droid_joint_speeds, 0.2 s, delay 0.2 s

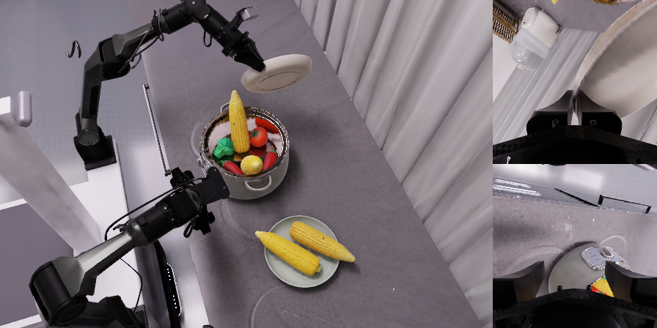R joints 21 77 -70 27 68 5, 250 -107 168, 18 49 -85, -19 87 46, 82. L joints 0 116 -127 -59 68 25, 494 123 322, 51 -79 -34, 59 61 -53, 4. Camera 216 -600 1073, 17 51 -84, 95 -32 0

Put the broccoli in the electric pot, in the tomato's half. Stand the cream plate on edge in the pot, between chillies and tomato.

[0.00, 0.00, 0.00, 0.00, 0.00, 0.00, 0.05, -0.10, -0.15, 0.17, -0.06, -0.08, -0.69, 1.00]
